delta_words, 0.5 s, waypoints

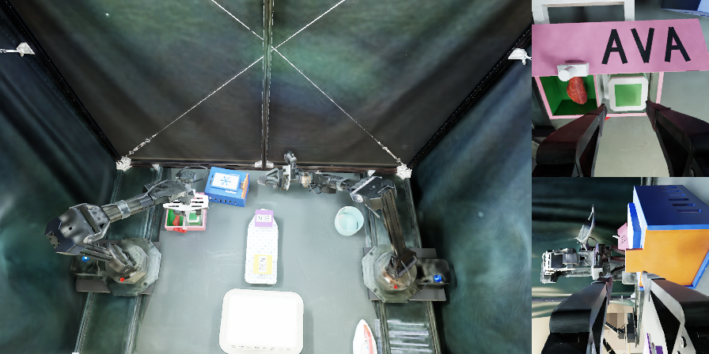R 6 1142 538, -100 -1 -1, -1 100 0, 27. L -252 1174 409, -1 100 1, 100 1 1, 38. Camera 1255, 2 90 43, 100 -2 0

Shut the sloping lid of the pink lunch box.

R right 0 tipaway 0 close 1 L left 16 up 91 away 52 tipaway 5 close 38
